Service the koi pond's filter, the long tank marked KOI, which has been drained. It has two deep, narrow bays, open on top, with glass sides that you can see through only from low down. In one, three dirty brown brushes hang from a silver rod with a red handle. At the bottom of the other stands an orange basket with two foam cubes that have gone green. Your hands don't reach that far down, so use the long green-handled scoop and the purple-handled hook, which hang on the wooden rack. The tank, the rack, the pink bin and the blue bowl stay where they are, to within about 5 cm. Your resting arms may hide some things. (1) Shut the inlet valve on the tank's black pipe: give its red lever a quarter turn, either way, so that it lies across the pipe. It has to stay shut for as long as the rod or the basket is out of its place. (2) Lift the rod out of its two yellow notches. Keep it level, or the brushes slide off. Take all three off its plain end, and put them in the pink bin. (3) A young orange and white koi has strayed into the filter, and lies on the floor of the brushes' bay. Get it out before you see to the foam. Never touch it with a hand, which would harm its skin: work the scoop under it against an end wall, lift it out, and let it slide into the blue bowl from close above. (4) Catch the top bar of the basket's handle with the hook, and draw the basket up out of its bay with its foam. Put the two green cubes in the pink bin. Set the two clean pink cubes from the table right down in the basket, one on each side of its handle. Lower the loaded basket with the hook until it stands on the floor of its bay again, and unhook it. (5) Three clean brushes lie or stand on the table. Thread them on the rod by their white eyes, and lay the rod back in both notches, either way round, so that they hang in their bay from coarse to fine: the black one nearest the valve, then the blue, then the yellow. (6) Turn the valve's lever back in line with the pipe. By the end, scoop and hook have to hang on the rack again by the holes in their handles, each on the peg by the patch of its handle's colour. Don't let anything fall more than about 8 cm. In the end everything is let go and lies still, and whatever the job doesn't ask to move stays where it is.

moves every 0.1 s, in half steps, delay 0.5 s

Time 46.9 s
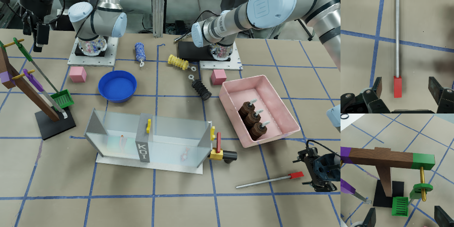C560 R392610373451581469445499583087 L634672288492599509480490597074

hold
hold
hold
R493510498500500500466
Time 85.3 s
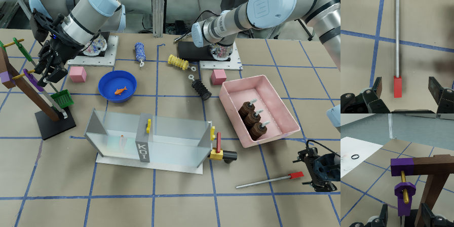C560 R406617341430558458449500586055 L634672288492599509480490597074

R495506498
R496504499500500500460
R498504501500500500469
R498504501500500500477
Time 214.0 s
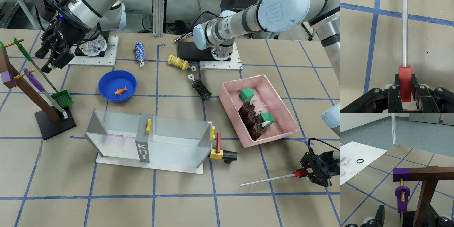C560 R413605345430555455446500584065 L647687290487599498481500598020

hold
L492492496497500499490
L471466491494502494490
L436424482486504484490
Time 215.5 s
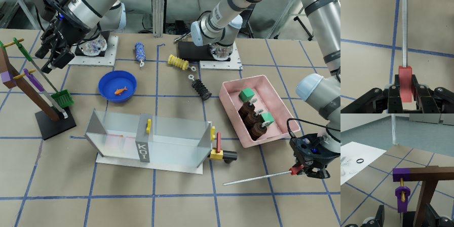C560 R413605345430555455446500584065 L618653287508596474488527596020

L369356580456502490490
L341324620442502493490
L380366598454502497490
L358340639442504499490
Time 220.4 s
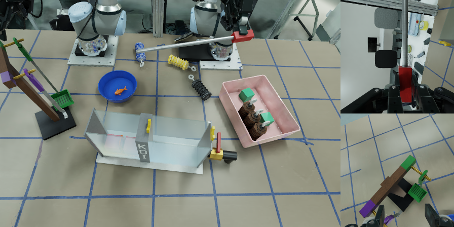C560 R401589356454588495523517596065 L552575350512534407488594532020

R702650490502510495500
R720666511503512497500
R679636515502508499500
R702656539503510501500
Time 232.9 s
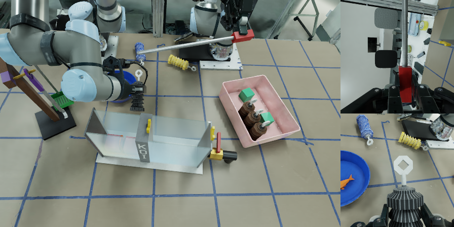C560 R480647362540568561592467477052 L552575350512534407488594532020

R517358452565544467490
R513358436563548469490
R509362423562550472490
R502368410559550475490
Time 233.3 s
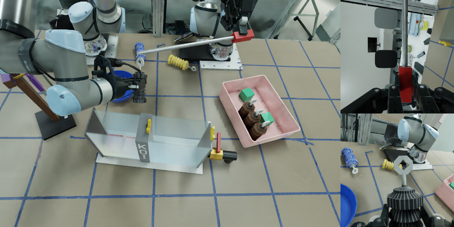C560 R483635363554547570584463460052 L552575350512534407488594532020

R497376401558550477490
R492388394555550481490
R488400394550548486490
R484414395547546490490
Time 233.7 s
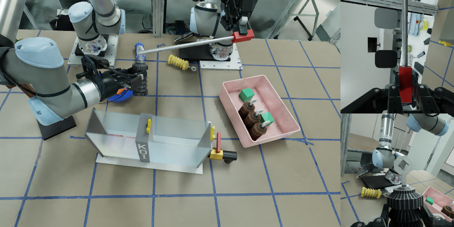C560 R485617358571519567569467436052 L552575350512534407488594532020

R482428400542540492490
R481440409536536494490
R483452421530530496490
R484464436525524498490
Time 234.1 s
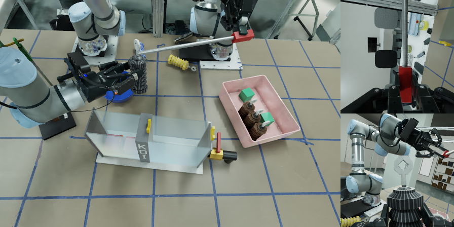C560 R485602346585498553551479417052 L552575350512534407488594532020

R488476453518518498490
R491486469512512498490
R496494482506506500490
R497498491
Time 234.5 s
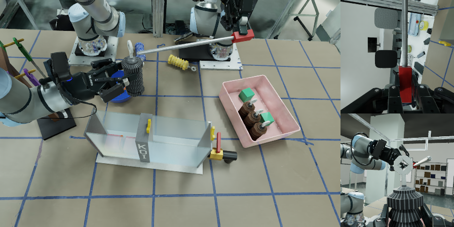C560 R483593335592487537536492407052 L552575350512534407488594532020

R499500496
hold
hold
hold
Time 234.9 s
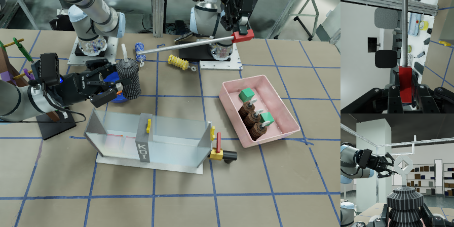C560 R481590330594484529529499404052 L552575350512534407488594532020

hold
R508504497
R516506497
R521506495498498501490
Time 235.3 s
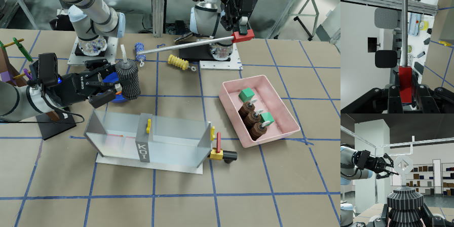C560 R481590329594484529529499404052 L552575350512534407488594532020

R528506496
R527504497
R525504500
R524504502
R522502503
R520502503
R516502503
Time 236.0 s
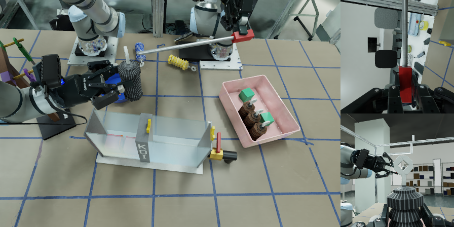C560 R484591329594485529529499404052 L552575350512534407488594532020

R516500503
R514500504
R515500505
R515500505
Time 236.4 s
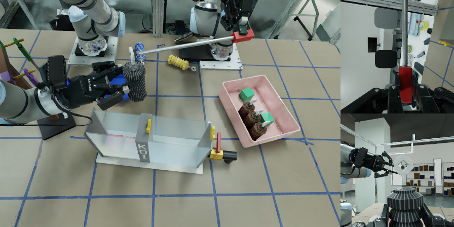C560 R486591329594485530530498405052 L552575350512534407488594532020

R515502505
R512502504
R512500504
R510500505
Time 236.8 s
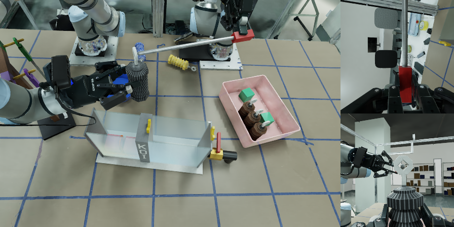C560 R488591329594485530530498405052 L552575350512534407488594532020

R510500503
R510500503
R510500503
R510500505
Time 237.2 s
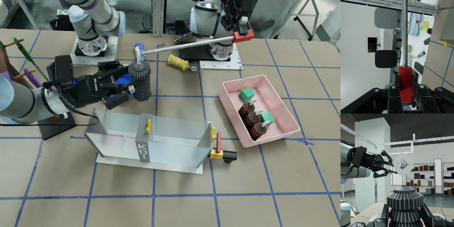C560 R489591330594485530530498405052 L552575350512534407488594532020

R510500505
R510500505
R508500506
R508500506
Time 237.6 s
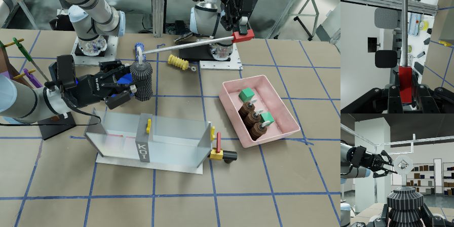C560 R490591330594485530530498405052 L552575350512534407488594532020

R508500506
R508498504
R506498504
R505498502
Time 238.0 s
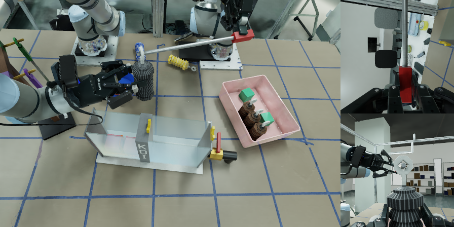C560 R491592330594485530530498405052 L552575350512534407488594532020

R503498503
R503498501
hold
hold
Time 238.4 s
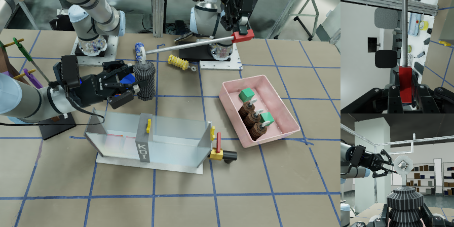C560 R492592330594485530530499405052 L552575350512534407488594532020

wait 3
R513500506
R524500508
R529500511
R534502513
R539502514501498502490
R541502515
R539502514
R541502513
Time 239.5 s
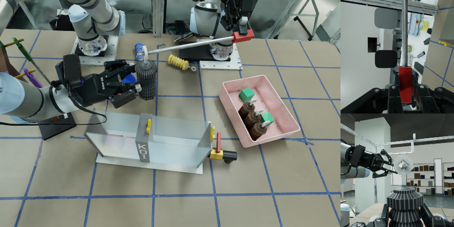C560 R494591331594485530530498405052 L552575350512534407488594532020

R543500513
R533500510
R524502507502500499514
R514502504502500499511
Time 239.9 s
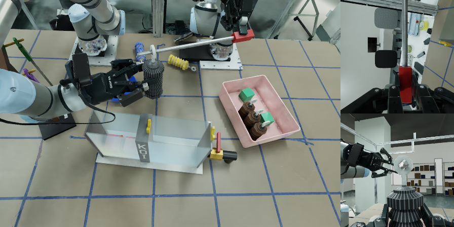C560 R499592333594485530530499405052 L552575350512534407488594532020

R507502502502500499511
R503502501502500499511
R500502500502500499511
hold
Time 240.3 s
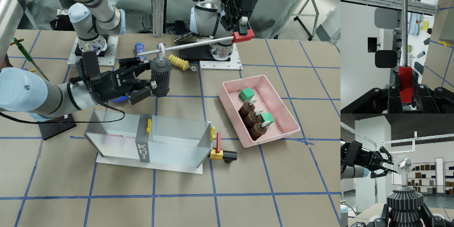C560 R503592334594486531531499405052 L552575350512534407488594532020

hold
hold
hold
hold
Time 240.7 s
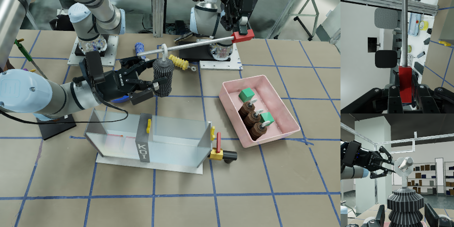C560 R504592334594485530531499405062 L552575350512534407488594532020

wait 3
R488502496
R478504493
R471506491
R466502489498500501515
R464500487498500501515
R462496488498500501515
R463494490498500501515
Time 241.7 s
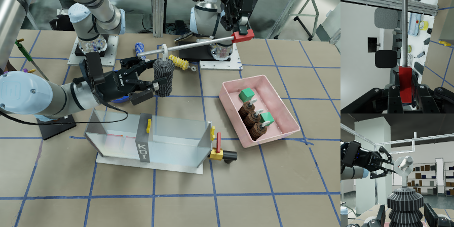C560 R503592334594485530531500405062 L552575350512534407488594532020

R469494492498500501509
R464476489
R457458487
R457450487
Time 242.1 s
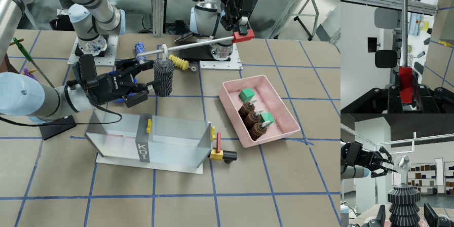C560 R499593333594485530531500405068 L552575350512534407488594532020

R460448489
R469460492
R482472496
R489482498
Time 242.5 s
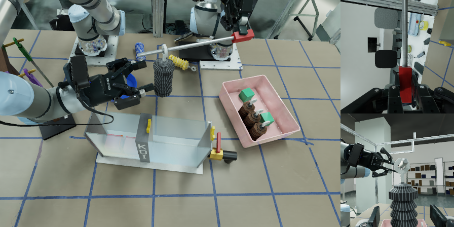C560 R495592331594485530531500405077 L552575350512534407488594532020

R496488499
R498492501
R498492501
R501494502
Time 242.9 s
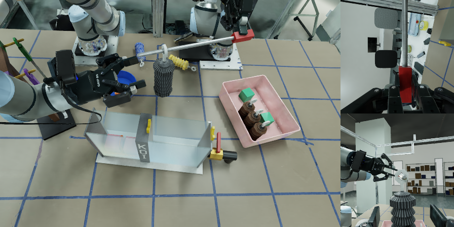C560 R490587330594485531531500405077 L552575350512534407488594532020

R501494502
R501494502
R501494502
R501494502
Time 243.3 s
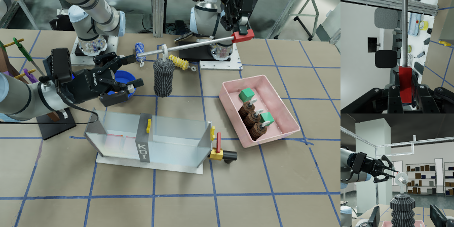C560 R490586330594485531531500405077 L552575350512534407488594532020

R501496502
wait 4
R501500510495498498500
R505502543481494494500
R509506590461488486500
R512514648437478478500
R513528705415470470500
R508544752399464461500
R506540708417470468500
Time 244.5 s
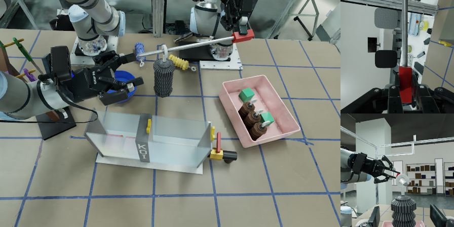C560 R490585330594485531531498405077 L552575350512534407488594532020

R498556730413466463500
R490572741409462460500
R481588759406458455500
R481574706425466463500
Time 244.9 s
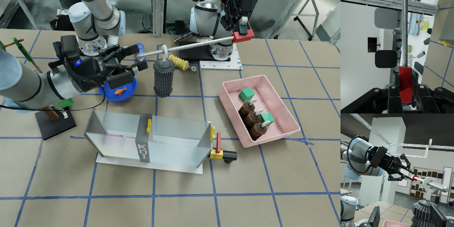C560 R491587349589487543538470413077 L552575350512534407488594532020

R477578695432466464500
R476574667442470467500
R478562637453476474500
R483546597468482482500
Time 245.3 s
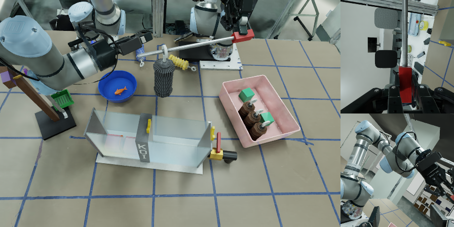C560 R491594377580493560541434437077 L552575350512534407488594532020

R489530559481488488500
R494516532489494493500
R497508516495496498500
R499504509
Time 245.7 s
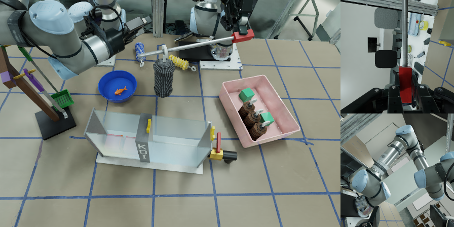C560 R488603400571501571537414464077 L552575350512534407488594532020

R499502504
hold
hold
hold
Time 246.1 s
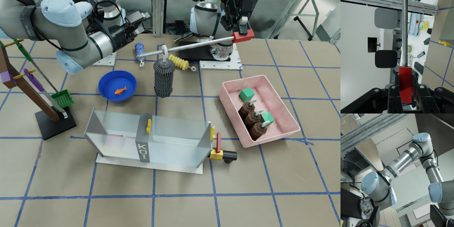C560 R487606407568504574534410473077 L552575350512534407488594532020

R499504504497498499500
R500512513492494494500
R501526527481488488500
R501544544467482480500
R499562562456472471500
R495582576444464460500
R491598590432454452500
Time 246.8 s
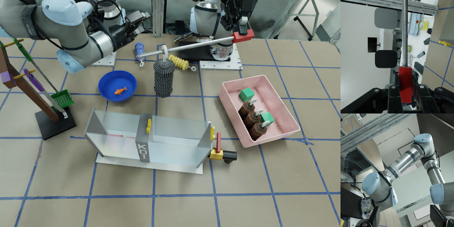C560 R487607407567504574534410474077 L552575350512534407488594532020

R488614598425444444500
R482628604418436436500
R478640605414428431500
R471650604412420425500
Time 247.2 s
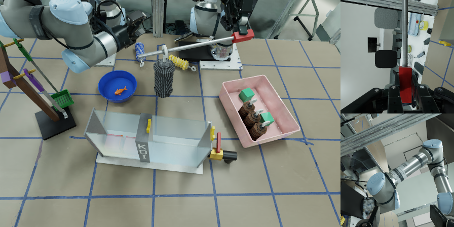C560 R487612413561509579528404490077 L552575350512534407488594532020

R467654599413412421500
R464658589416404417500
R462656579418398417500
R461654569422394417500
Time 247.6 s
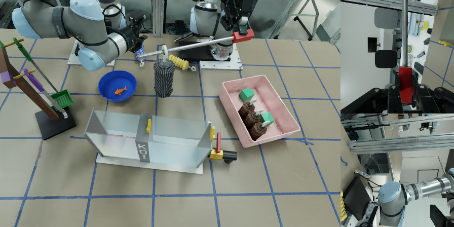C560 R486626425545524586502403525077 L552575350512534407488594532020

R461648558427390420500
R463640547432390422500
R466628537439390428500
R469616528443394435500
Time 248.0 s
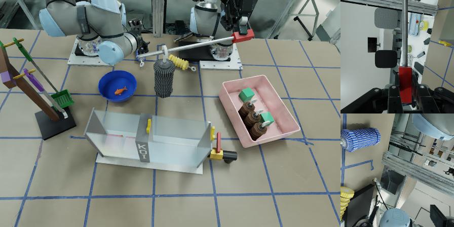C560 R482645437524544586459424550077 L552575350512534407488594532020

R473602520450400441500
R477588514454408448500
R482574509461416456500
R485560505468428464500
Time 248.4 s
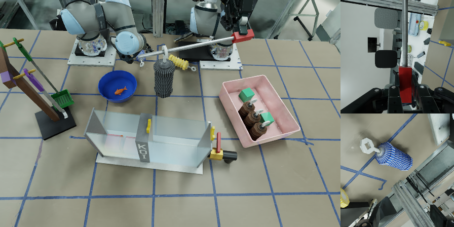C560 R477662444505565576417460540077 L552575350512534407488594532020

R488546502475442473500
R492532501483458481500
R494520502489474487500
R498510501493484492500
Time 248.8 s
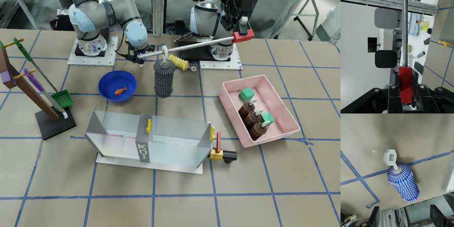C560 R474675446493581558401489504077 L552575350512534407488594532020

R498506501497492497500
hold
hold
hold
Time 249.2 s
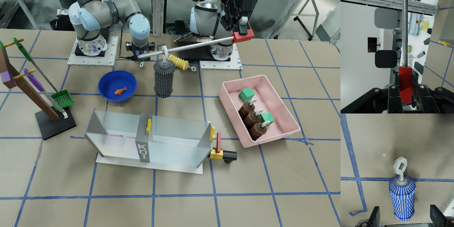C560 R473680447491586550401498485077 L552575350512534407488594532020

hold
R499512504497500499500
R499522509495500498500
R500526511495500498500
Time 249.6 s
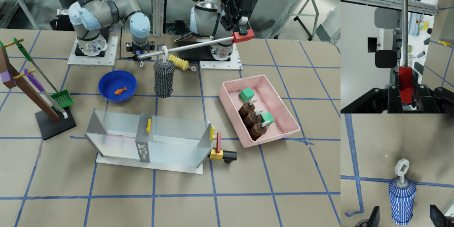C560 R473680447490587548402499482077 L552575350512534407488594532020

R498532513
R497536516
R497536516497500499500
R496538518
R497540520
R497536520
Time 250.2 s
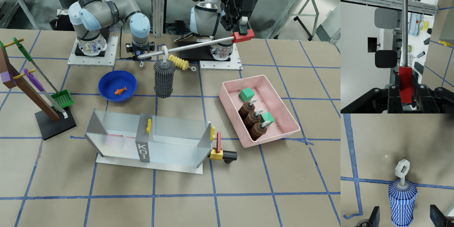C560 R472683448491588547402499482077 L552575350512534407488594532020

R497538522
R497538522
R498530518
R498522513499500498460
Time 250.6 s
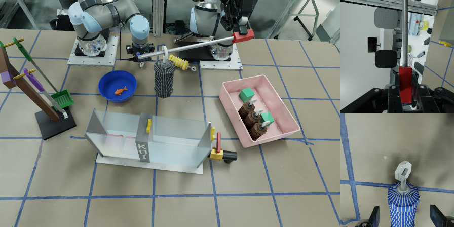C560 R472687449491588546402499482077 L552575350512534407488594532020

R500512506499500498460
R501506504499500498460
hold
R501500502500500500460
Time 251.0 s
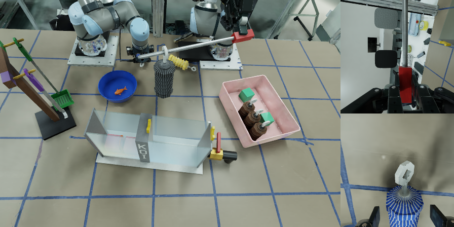C560 R471692452491589546402500482077 L552575350512534407488594532020

R501500502500500500460
R501500502500500500460
R501500502500500500460
R500500500500500500460
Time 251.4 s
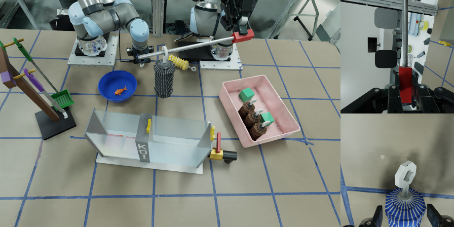C560 R471693453491589545402500482054 L552575350512534407488594532020

hold
hold
hold
hold
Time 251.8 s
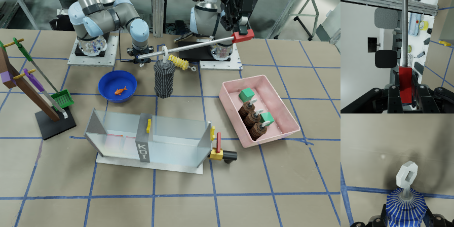C560 R471693453491589545402500481053 L552575350512534407488594532020

R500482500
R500462500
R500434487497498497490
R503412473491496493490
R504406446480490486490
R506406420471484478490
R508410397463480473490
R508414385457476468490
R509414376454474465490
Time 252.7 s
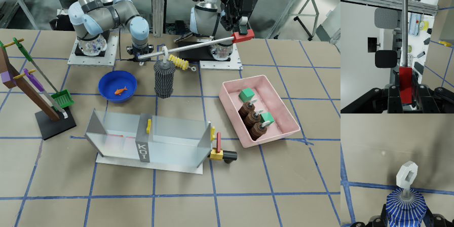C560 R471687452492589544402501480053 L552575350512534407488594532020

R510414371453474463490
R511414369451472464490
R510414367451472464490
R510414367451472464490
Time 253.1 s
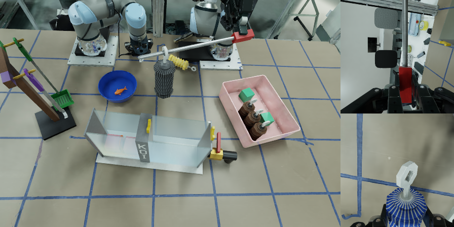C560 R472678443497594533404507474053 L552575350512534407488594532020

R510414367451472464490
R511412369451472464490
R511412369451474464490
R509416376454474465490
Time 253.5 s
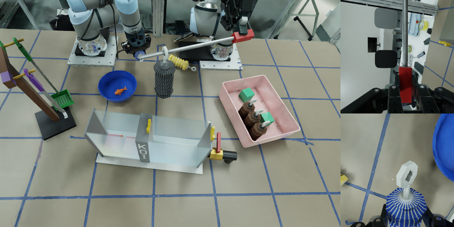C560 R473668428509598515409514461053 L552575350512534407488594532020

R508422385457476468490
R505436407464480475490
R506450426472484480490
R504466450480490486490
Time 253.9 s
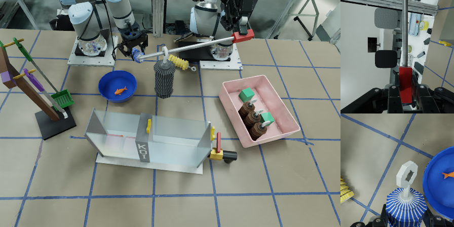C560 R475658412523597497417518447053 L552575350512534407488594532020

R502478470488494491490
R500488483494498496490
R499494492
R501496496
